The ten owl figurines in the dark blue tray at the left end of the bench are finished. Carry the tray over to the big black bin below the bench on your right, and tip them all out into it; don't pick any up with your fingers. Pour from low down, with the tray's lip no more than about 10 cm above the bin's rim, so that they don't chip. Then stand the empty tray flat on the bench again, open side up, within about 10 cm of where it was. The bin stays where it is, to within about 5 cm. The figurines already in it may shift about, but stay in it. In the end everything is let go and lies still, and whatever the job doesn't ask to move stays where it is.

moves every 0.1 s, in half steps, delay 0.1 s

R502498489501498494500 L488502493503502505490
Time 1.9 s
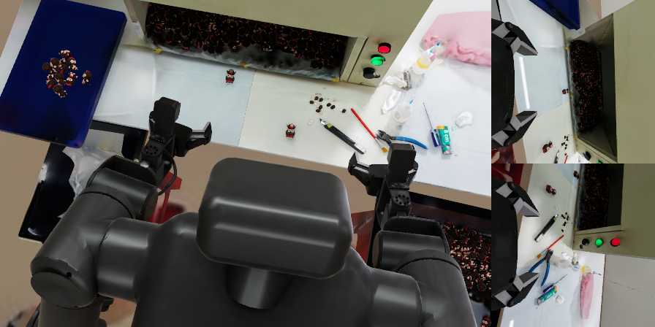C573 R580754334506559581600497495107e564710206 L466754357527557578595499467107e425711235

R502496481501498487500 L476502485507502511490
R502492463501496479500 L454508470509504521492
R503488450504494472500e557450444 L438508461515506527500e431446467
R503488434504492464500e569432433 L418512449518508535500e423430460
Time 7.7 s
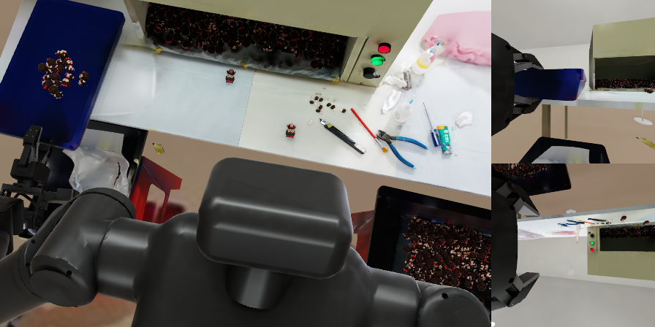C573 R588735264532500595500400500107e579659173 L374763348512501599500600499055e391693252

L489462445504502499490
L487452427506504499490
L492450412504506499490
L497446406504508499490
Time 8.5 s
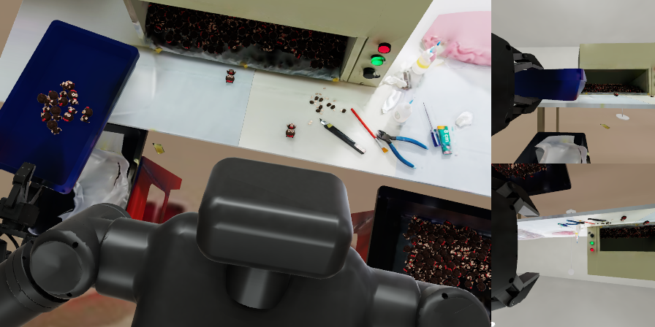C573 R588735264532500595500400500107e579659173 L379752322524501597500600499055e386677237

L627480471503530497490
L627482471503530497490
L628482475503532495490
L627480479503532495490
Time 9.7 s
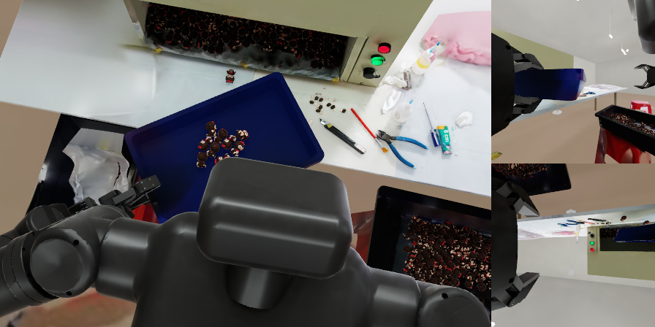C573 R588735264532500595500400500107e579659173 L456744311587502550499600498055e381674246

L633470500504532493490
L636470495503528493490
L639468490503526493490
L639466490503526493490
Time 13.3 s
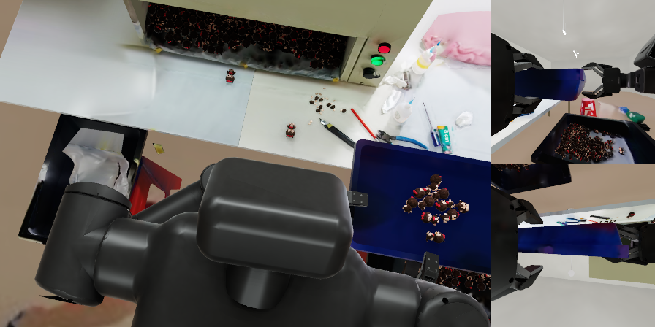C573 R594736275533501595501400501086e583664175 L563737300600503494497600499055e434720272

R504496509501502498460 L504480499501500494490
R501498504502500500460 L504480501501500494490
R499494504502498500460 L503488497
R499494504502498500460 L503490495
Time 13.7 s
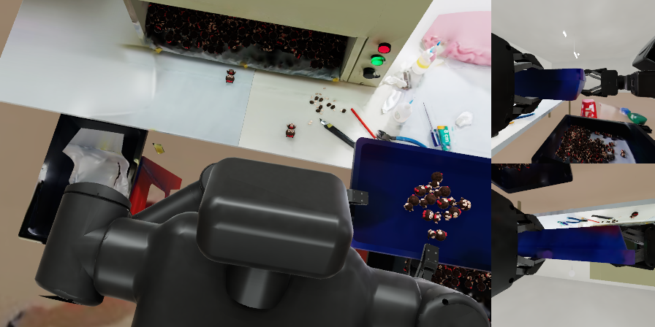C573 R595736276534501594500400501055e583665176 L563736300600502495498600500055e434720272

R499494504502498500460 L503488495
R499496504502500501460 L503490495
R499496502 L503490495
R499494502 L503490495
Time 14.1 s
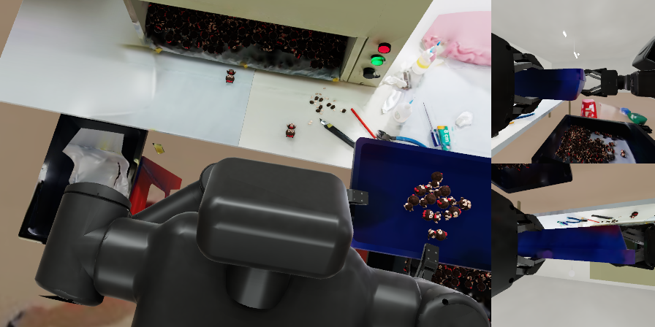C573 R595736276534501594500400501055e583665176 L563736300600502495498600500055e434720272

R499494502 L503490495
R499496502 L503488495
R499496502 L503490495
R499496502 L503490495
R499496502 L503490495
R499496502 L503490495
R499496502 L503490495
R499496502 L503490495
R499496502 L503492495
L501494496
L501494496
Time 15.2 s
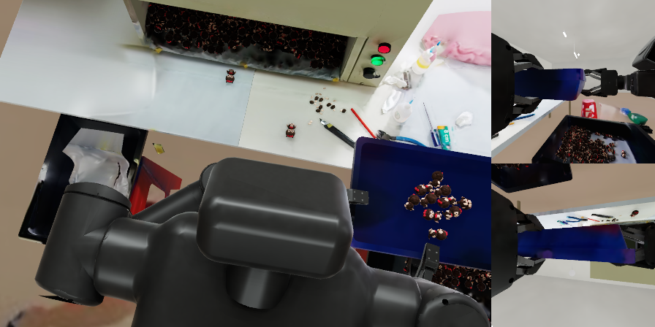C573 R595735277534500594500400500055e583665176 L563736300600501495499600500055e434721272

R499508496501502504490 L507496494499504504490
R502518491500504510490 L510500491500506508490
R504532483502510518490 L518504490502512516490
R505544476503514524490 L524510486503516524490
R506558472501516533490 L531516485503518530490
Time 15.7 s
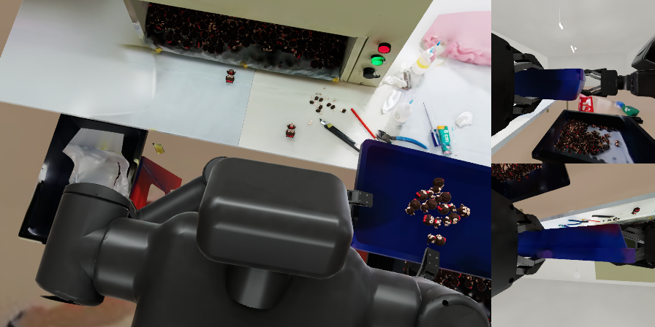C573 R596740274539503592511401499055e581667176 L566737299599512489488599501055e437721276

R507568468500518537490 L537524481500520537490e542494564
R509572467497516540490 L542530478497518540490e549492563
R513574468495510540490 L546536477495514540490
R518566473486500538490 L544540476486502538490
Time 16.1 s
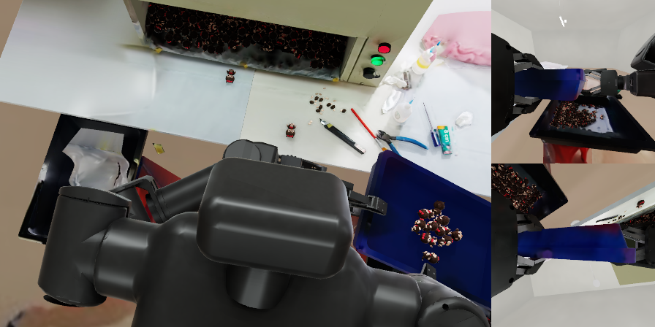C573 R597752268547514587535406496055e580670177 L572743296591536478464593503055e444720285

R521556477478492536490 L538540477478494536490
R526530480470482530490 L530528477469486528490e532498497
R529510483466476522490 L524518478464480521490e517500494
R529492491465474516490 L519506483463478517490
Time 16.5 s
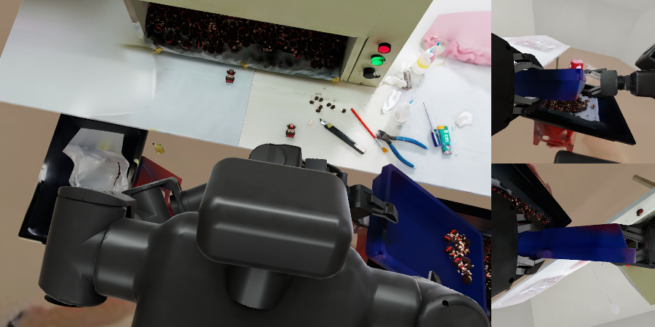C573 R602764263537539584559420511055e590666179 L579752292579555475441580489055e455719285

R530486495462474515490 L517502486462476515490
R531482499462472513490 L515500486461474511490
R529482502464470512490 L513498487463472510490e502502483
R526482506464472512490 L512498489463472510490e499502494
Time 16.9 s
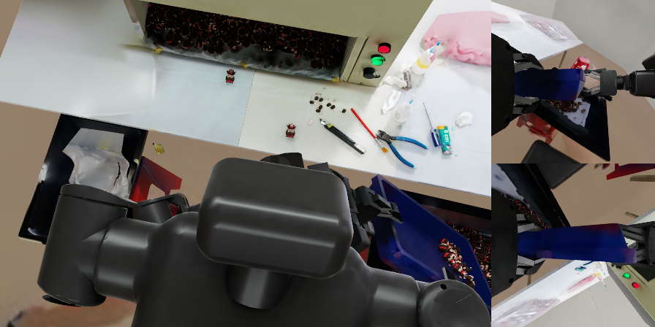C573 R609761262513566574563437545055e606647186 L582755289577558473437563454055e459721278

R525480513463472510490 L511494493463474510490
R524482517463472510490 L511496495463474510490
R522484517463472510490 L509498496463474509490
R521486522463472510490 L507498496461474509490e503498505
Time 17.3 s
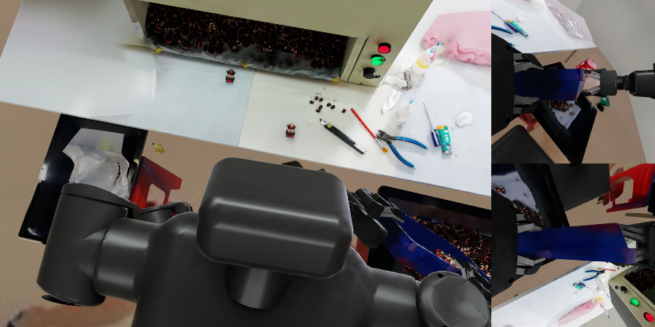C573 R615758265494584554556458571055e613638193 L583755288577558473444541428055e459721275

R520488526461472511490 L508498498461474511490e502498516
R517492531463474510490 L507498504463476510490
R515496531463474510490 L505500505465476510490
R513500532463474510490 L505504503463476509490
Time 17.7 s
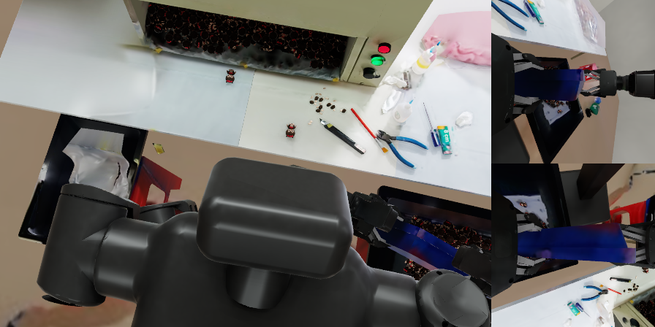C573 R619756270479594525543486589055e621637203 L584756287578556471457513411055e460721276

R514502536463474510490 L506504507463476509490
R513504538461476511490 L506506509463476509490e505494530
R511506540461476509490 L505508511463478509490
R507510541461476509490 L503510512463478509490
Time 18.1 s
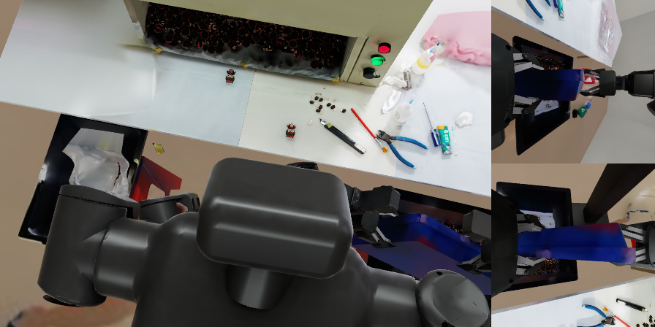C573 R623757276470595493527516595055e630644220 L585758286579552469474484405055e461720279

R507512541461476509490 L502512510461478509490
R506516542463478509490 L503514512461478507490
R503518540463478507490 L501514512463480507490
R500516535466482506490 L500514510466484506490
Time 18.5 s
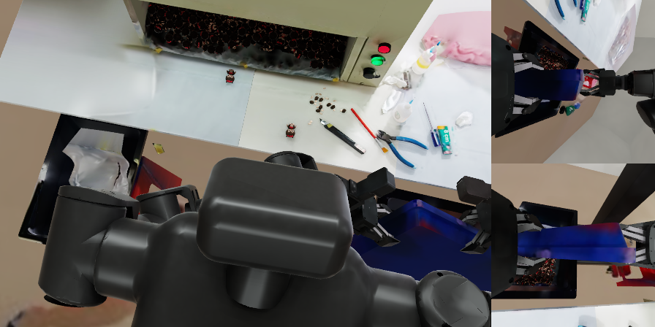C573 R625759283469587461509544589055e634653242 L586760287582548468491456411055e462719283

R498514529472486504490 L500512508472486504490
R498510519482490504490 L499508504482492502490
R496508511488494503490 L499506502488496503490
R499504502492498502490 L500502498492498502490e499496513
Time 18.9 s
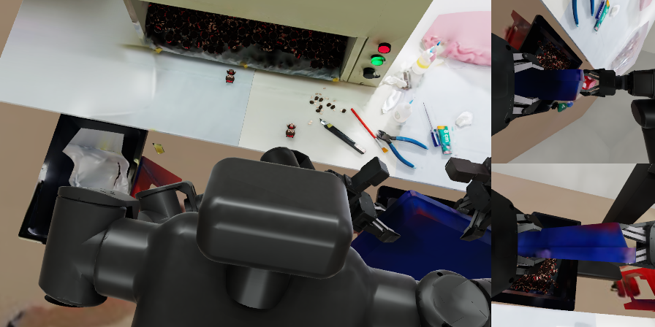C573 R625762289471579445500557582055e632659257 L586762289584545468500442418055e462719284

hold
R496500499
R496500499
R496500499
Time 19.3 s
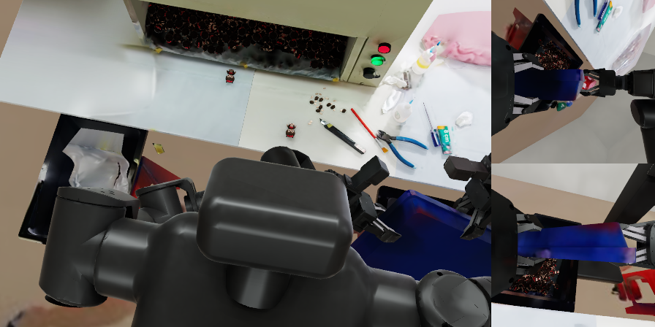C573 R625762289472577443499560580055e632660259 L586762289584545468502440420055e462719286

R496500499
R496500499
R496500499
R495492495504504499490 L498496499505504497490
R494484491510508498490 L496492499511508495490
R493470485521512493490 L496480499521512491490
R492460481529514491490 L494474499528514489490
R486452475536518488490 L494466499536518486490e472488548
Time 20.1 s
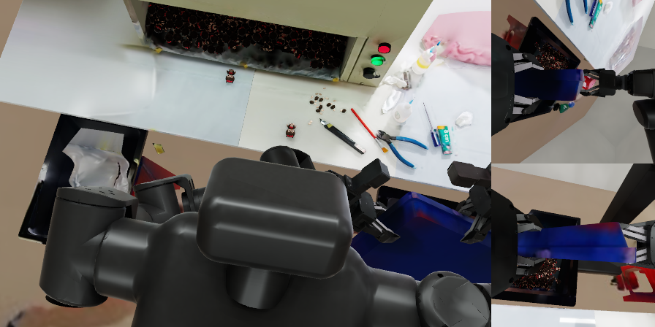C573 R624759287472584454506550587055e633655248 L586760289584545469495450414055e459718288

R483446471542520484490 L490464502541522482490e468484557
R479446470543520484490 L488462503545522481490
R476448469543518484490 L486462501545520481490
R472452467543518482490 L485464499545520479490
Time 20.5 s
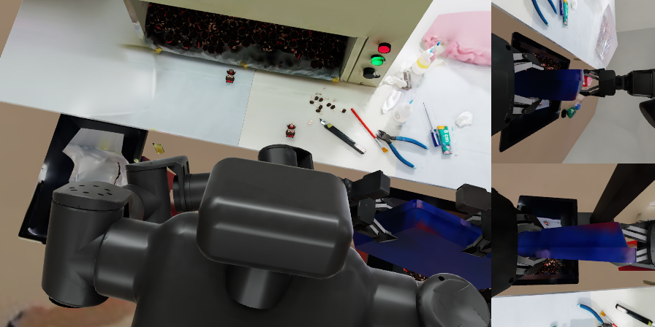C573 R622749281479597486523519596055e629645219 L584753290585544471478480404055e454716297

R470456466543518482490 L484468502545520479490
R465464465543518482490 L484472500543520480490
R463470465543516482490 L482476500543518480490
R462478468543516482490 L480478501545516479490
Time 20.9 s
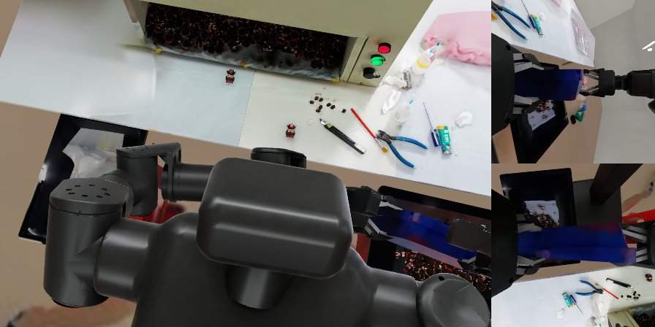C573 R618741276493598517534487593055e616638196 L582747290588540474467512407055e448713302

R462482468543514482490 L480480501545516479490
R460488470543514480490 L480484503545514479490
R459492475543512480490 L479486505545514479490
R456496479543510482490 L475486508545510479490
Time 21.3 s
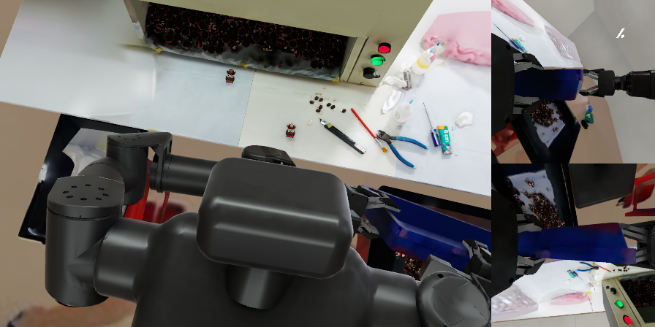C573 R612736272512586549537450579055e595631180 L579742291591534478463548421055e443710307

R458498485543508480490 L474486510544508478490
R459502493543506480490e437540469 L475488514544506478490
R461504501545504479490e440560473 L473488518546502477490
R465506508545502479490 L472490521546500477490
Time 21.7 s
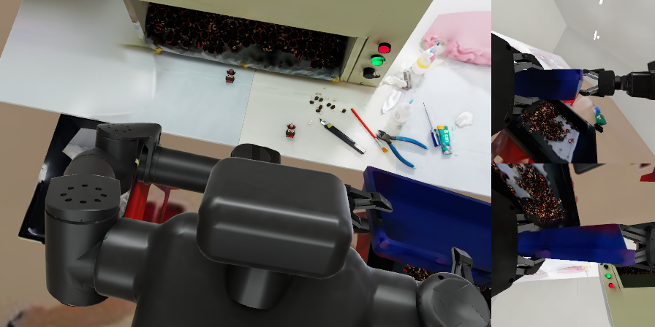C573 R604733270530558576526418551055e581636173 L573738293596522482472581448055e437706311

R466508512545500479490 L472492523546498477490
R467510518545496479490 L471492525546496477490
R468514522543494480490 L471494525544494478490
R476514522535494484490 L475496524537492481490e476504487
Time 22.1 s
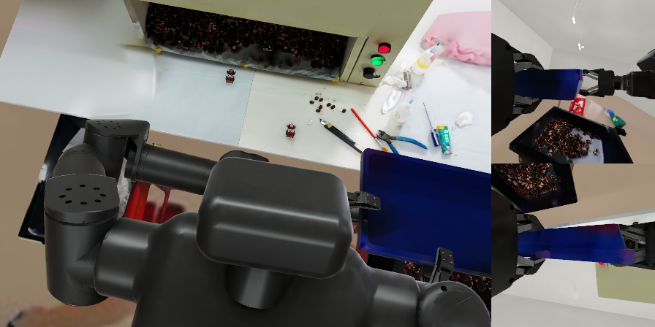C573 R598733273536523591510403521055e573651171 L568735296599509489489597479055e432704312

R480514521530494487490e507572515 L480498521529492485490e480506484
R487512515521496491540e513548513 L488498517520494489490
R490510510511496495540 L491498514513496495490
R497508503504500499540 L496498511507496496490
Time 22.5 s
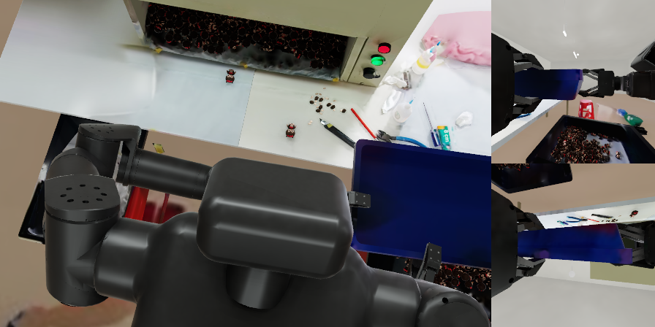C573 R595734276533502594501400502059e573664173 L564735298600502493498600496055e429705310

R500506500500500500529 L498498511
R501504498498500500515 L500498510
R501506496498500499507 L500498510
R503506495 L500498510
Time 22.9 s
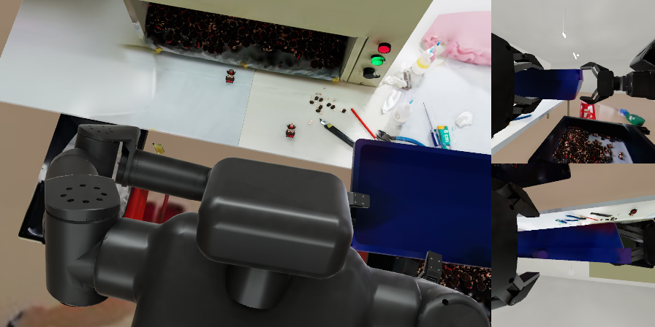C573 R594734277533500595500400499105e573666174 L564735299600501494499600499055e429705310

R503506495 L500498510
R503504497 L500498510
R503504497 L500498508
R503504495 L499498506
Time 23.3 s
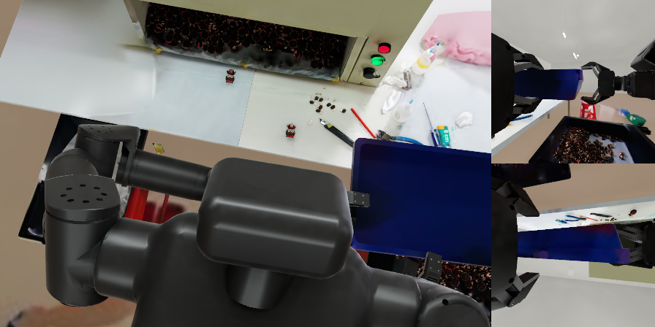C573 R594735277532500595500400500107e573666174 L564735299600500494499600499055e429705310

R503504495
R503504497
R503504497
R503504497
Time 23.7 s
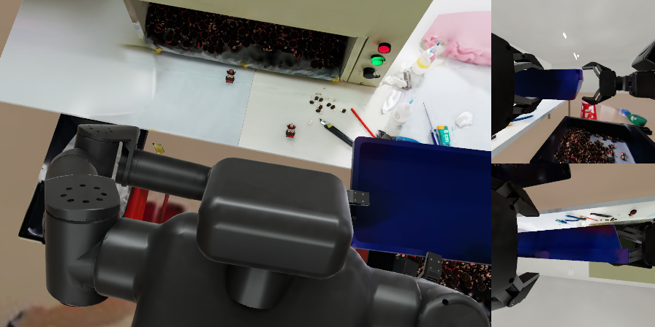C573 R594735277532500595500400500107e573666174 L564735300600500495500600499055e429705310

R503504497
R503504495
R501504498
R501504498
R501504498
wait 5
R494500485 L484500502
R489500472 L466500504
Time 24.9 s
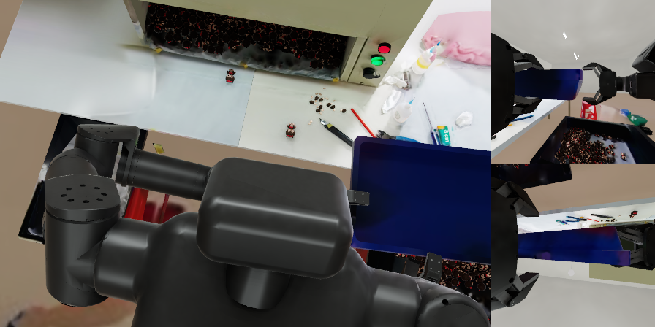C573 R595735277533500594499400500107e573665173 L563735300600500495500600500055e427704310

R482502451 L436502509
R478502439 L416502511500498500490
R480504447 L393506516500494500490
R482502459e507478496 L376508516498492500490
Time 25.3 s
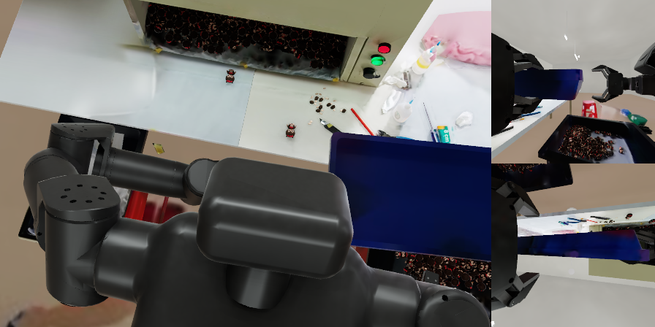C573 R592735267533500594499400500107e572661172 L549734303600499497501600500055e416699308

R490500474e512486499 L367512512499490502490
R493502485 L367512512499488502490
R497502495 L367512512498486500490
L367514512498484500490e425442443
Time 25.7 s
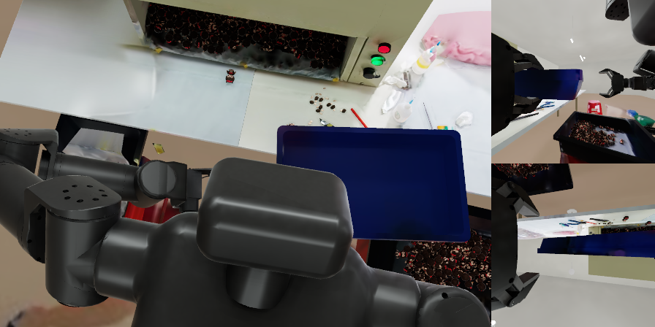C573 R590735263533500594499400500107e573658172 L525735306600499504501600500055e398690302

L369518512499480502490e435442441
L367518512499478502490
L367516512499480502490
L367520510497480503490
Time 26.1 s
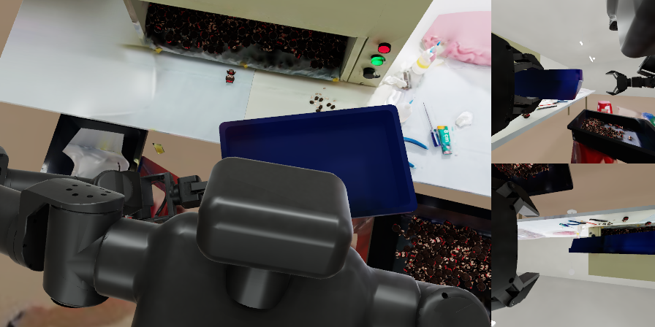C573 R590735263533500594500400501107e573658172 L498737309598498517502600500055e385677292

L367524510497476505490
Re511498502 L366524508499474504490
Re513498501 L369526501499470502490
L374530496497466503490
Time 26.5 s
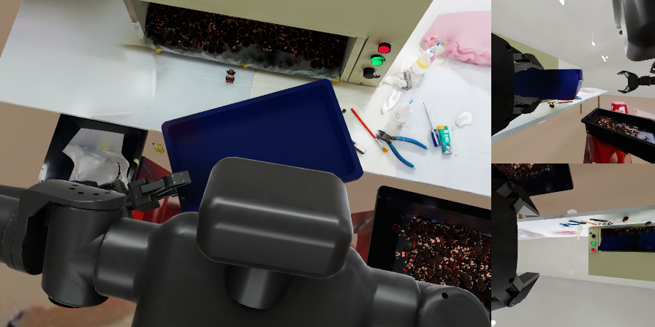C573 R590735263533500594500400501107e574658172 L468740313593497536503600501055e378666285

L378532489497464505490
L382532486497464505490
L384532488497464503490
L385530490497462503490
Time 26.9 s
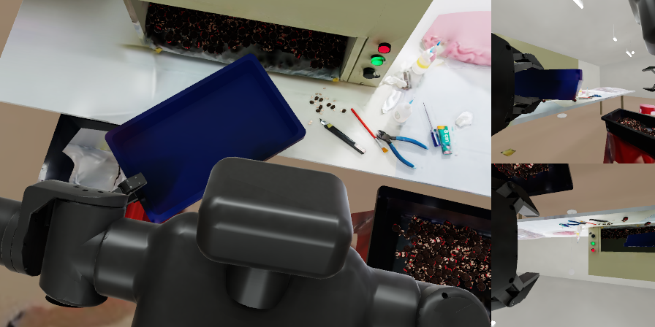C573 R590735263533500594500400501107e574658172 L446744313582497557503600501055e377664281

L386530495497464503490
L387528499497464503490
L383524509499466502490
L378522514499468502490
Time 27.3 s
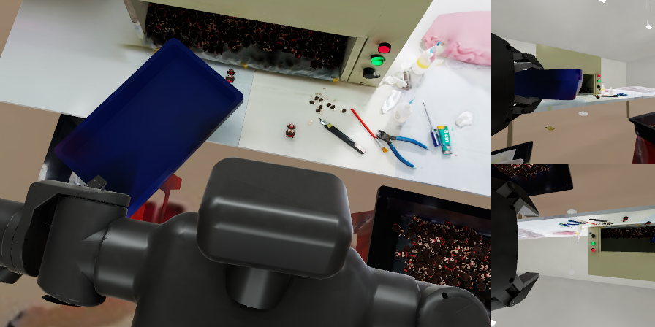C573 R590735263533500594500400500107e574658172 L421749313561499579502600500055e377666279

L352520524500462502490e494510421
L312520531499454504490e498510420
L287518539499448506490e501514426
L283514540500448508490e506520437
